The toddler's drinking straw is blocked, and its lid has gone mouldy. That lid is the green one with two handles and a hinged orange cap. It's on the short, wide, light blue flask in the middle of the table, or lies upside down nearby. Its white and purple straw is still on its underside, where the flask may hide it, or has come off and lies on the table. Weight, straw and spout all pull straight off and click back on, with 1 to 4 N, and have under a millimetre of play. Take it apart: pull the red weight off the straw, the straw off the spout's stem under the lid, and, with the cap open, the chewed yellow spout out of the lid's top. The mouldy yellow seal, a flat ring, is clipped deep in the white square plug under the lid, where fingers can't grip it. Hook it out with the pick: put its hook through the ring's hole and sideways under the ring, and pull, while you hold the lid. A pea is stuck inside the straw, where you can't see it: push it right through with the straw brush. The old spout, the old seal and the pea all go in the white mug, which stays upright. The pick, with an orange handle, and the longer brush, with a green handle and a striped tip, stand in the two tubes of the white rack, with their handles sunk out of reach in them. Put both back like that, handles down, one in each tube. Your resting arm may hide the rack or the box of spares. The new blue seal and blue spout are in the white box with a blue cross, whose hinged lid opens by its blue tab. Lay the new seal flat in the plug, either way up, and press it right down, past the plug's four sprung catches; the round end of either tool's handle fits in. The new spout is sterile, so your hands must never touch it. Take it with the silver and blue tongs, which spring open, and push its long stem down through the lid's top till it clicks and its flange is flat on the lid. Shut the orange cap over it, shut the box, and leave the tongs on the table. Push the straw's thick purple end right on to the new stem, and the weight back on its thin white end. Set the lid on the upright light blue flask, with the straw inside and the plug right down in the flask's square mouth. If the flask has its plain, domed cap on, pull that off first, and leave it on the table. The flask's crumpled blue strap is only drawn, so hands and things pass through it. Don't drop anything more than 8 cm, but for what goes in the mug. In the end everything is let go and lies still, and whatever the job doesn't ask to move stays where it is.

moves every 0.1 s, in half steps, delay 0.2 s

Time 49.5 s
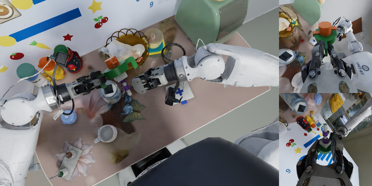C575 R492644297411543485483440422041e625612286 L469637299587520544540418459009e409631193

R486514497497500501500
R488512496
R486512497
R486512497
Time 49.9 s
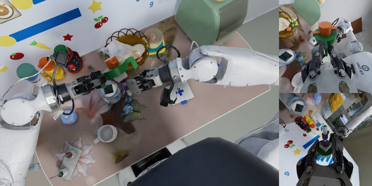C575 R488646296411542485484439423041e622611289 L469637299587520544540418459009e409631193

R487512498
R492508498
R492508498
R490508497
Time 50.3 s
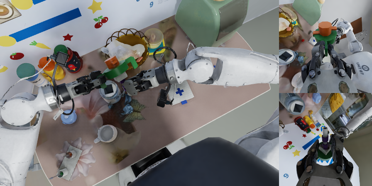C575 R485647296411542485484439423041e620611291 L469637299587520544540418459009e409631193

R493508496497500501460
R496506498497500501460
R500506500498500499472
R500504500498500499480
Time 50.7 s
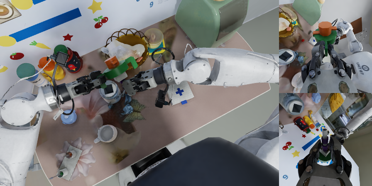C575 R484648295410541485485438423024e619611292 L469637299587520544540418459009e409631193

R501504498498500499480
R501504498498500499480
R499504497
R499504497
R501504498
R501504498
R499504497
R499504497
R501504498
R501504498
R501504498
R501504498
R501504498
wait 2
R504510493
R507516486
R514526476
